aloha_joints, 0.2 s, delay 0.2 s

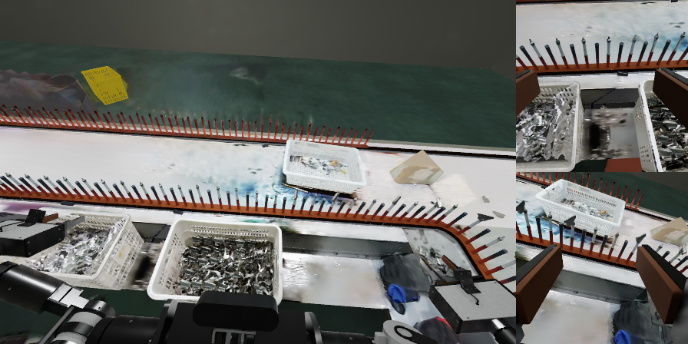R joints 135 36 -50 -117 126 87 30, 206 -522 629, 92 0 -40, 10 -97 24, 49. L joints -68 30 -23 -108 69 -120 126, 254 535 637, 80 -2 -60, -3 -100 -1, 74. Camera -49 -29 1191, 70 2 -71, 6 -100 4
[-1.188, 0.516, -0.399, -1.889, 1.201, -2.097, 2.198, 1.00, 2.357, 0.629, -0.865, -2.047, 2.192, 1.512, 0.530, 0.66]

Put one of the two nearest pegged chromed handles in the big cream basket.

[-1.188, 0.516, -0.399, -1.889, 1.201, -2.097, 2.198, 1.00, 1.939, 0.950, -0.894, -2.018, 2.130, 1.244, 0.850, 0.65]
